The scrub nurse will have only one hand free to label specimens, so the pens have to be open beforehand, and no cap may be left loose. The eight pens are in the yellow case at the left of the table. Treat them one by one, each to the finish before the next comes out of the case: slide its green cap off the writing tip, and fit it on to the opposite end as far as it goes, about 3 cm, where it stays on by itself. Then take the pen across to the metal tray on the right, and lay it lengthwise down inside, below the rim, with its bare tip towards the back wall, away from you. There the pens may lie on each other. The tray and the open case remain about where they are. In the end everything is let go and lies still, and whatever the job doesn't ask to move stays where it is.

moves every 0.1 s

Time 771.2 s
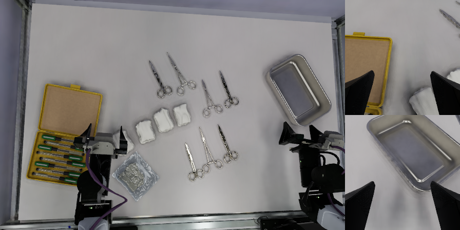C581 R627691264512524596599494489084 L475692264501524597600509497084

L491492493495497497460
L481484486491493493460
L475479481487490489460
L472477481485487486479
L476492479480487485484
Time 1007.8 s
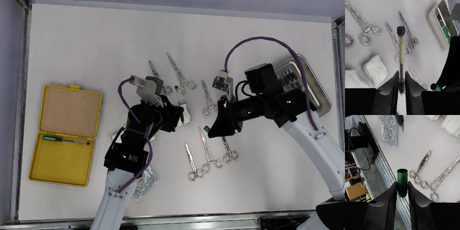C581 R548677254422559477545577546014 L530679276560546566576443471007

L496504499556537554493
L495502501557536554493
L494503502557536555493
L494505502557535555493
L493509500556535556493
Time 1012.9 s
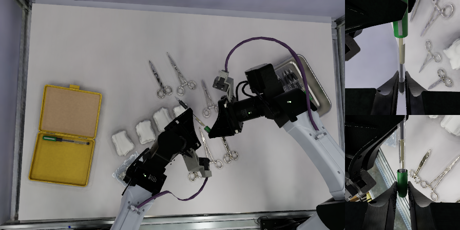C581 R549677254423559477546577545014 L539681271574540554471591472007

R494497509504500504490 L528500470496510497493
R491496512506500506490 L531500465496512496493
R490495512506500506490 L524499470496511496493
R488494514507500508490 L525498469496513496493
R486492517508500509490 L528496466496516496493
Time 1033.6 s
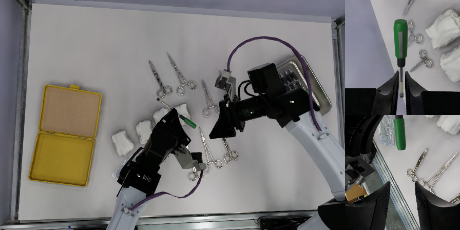C581 R550677255423561479547575547036 L528686272562551560471586458007

R494499498 L521478499510505493493
R495499498 L520479499510505494493
R496499498 L519480498509505494493
R498499499 L519481498509504494493
L516482498507504494493
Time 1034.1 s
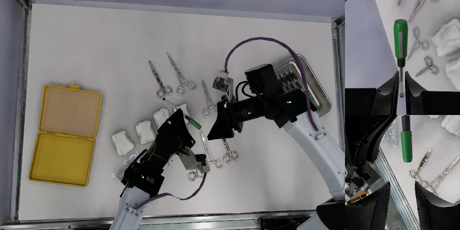C581 R549677254423559477545577546036 L532685272564547561471588463007

L513482499507503494493
L510481500506502495493
L509482500506502495493
L510483500505503495493
L510482499505503495493
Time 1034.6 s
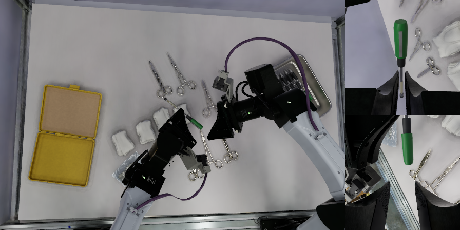C581 R548677254423559477545577546036 L533685272565545562472589465007

L509484499505503495493
L508486499503503496493
L505489499502502497493
L503492499
L502493499
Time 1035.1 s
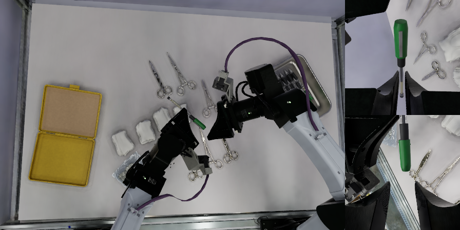C581 R548677254423559477545577546036 L535682272567541561473591468007

L501493499
L500495500
L500497500
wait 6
L507501495500502500493
L514501490500504500493
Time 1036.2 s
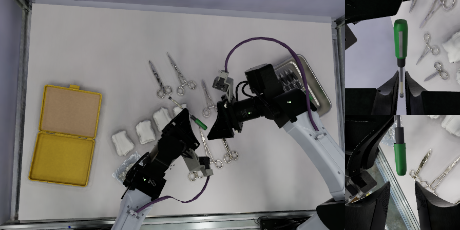C581 R548677254423559477545577546036 L536681271569540561474592469007

R500500501500500500494 L521501485500506500493
R500500501500500500494 L523501483500507500493
R501500500500500500488 L515501489500504500493
R501501500499500500492 L507501495
R501502499499500500494
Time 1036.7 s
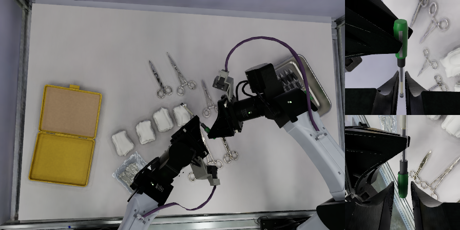C581 R548677254422559478545576546023 L544681266573540555472592471007

L498501502
L498501502
L498501502
R500501499499500500477 L498501502
R500501499499500500477 L498501502
R500501499499500500486 L498501502
